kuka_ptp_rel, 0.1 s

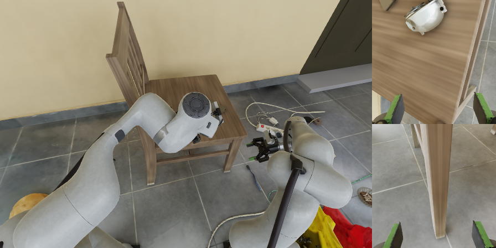R joints -19 13 -17 -119 51 87 -141, 472 -394 241, 6 87 -48, 100 -7 0, 87. L joints -30 -22 -16 -109 17 110 23, 402 -34 558, 53 -1 -85, -81 -32 -50, 88. Camera -103 10 1146, 66 -4 -75, -3 -100 2

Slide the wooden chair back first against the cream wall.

R: GRIP(87.6)
L: PTP_REL {A1 0.68, A2 -2.52, A3 -0.51, A4 -2.31, A5 0.06, A6 1.03, A7 -3.77}
L: GRIP(87.4)
